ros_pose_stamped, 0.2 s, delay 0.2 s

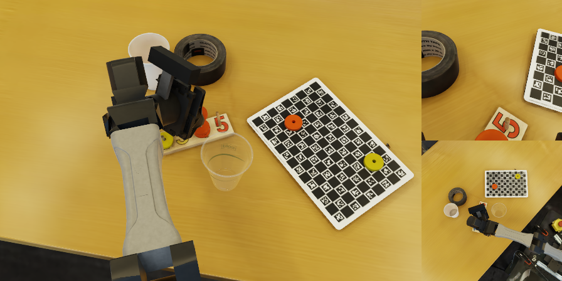R 589 73 75, 64 -53 -55, -59 -80 8, 33. Camera 142 6 755, 50 4 -86, 6 -100 -1
pose: {position: {x: 0.5893, y: 0.0729, z: 0.0751}, orientation: {x: 0.843, y: -0.255, z: 0.438, w: 0.182}}
gripper: {position: 0.0329}

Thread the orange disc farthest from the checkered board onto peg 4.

pose: {position: {x: 0.5892, y: 0.0729, z: 0.0688}, orientation: {x: 0.845, y: -0.253, z: 0.433, w: 0.185}}
gripper: {position: 0.0000}
